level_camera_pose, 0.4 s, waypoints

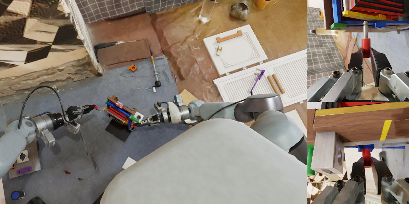R -80 1042 204, -97 -2 -25, -2 100 -3, 11. L -263 986 273, 73 50 47, -34 86 -39, 11. Camera 1202, 0 96 29, 100 0 0
R480760301403498475498600497011 L434747318573550547466586461011

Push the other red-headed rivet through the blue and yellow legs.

R480760301403498475498600497000 L436755322573548549469587461000
